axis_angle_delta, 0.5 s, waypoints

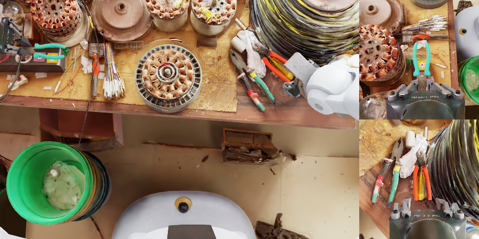R 464 -295 481, 38 -2 -92, 67 -68 29, 57. L 532 399 523, -2 -30 -95, -100 6 0, 19. Camera 142 16 1583, 19 0 -98, -2 -100 0

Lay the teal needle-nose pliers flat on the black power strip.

right position: 0.9 -0.4 -2.9; rotation: -0.51 -0.65 0.56 1.1; gripper: 5.8
left position: 0.1 0.2 -2.3; rotation: 0.29 0.34 0.89 0.5; gripper: 0.0
